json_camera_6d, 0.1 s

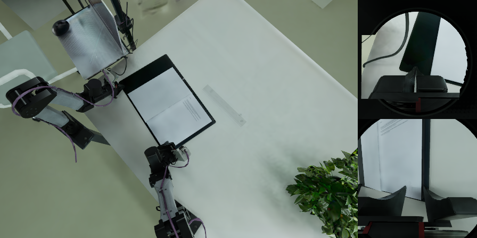R -45 139 971, 39 -50 77, 50 82 28, 48. L -310 -182 1059, 63 -53 57, 74 63 -22, 0. Camera 1015, 0 -22 -98
{"right": {"position": [-0.045, 0.139, 0.971], "rotation": [0.773, -0.276, -0.571, 0.497, 0.823, 0.276], "gripper": 0.048}, "left": {"position": [-0.310, -0.182, 1.059], "rotation": [0.245, -0.560, -0.791, 0.741, 0.635, -0.220], "gripper": 0.000}}

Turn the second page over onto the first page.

{"right": {"position": [-0.047, 0.135, 0.973], "rotation": [0.771, -0.272, -0.576, 0.497, 0.822, 0.277], "gripper": 0.048}, "left": {"position": [-0.316, -0.175, 1.068], "rotation": [0.268, -0.579, -0.770, 0.742, 0.634, -0.218], "gripper": 0.000}}
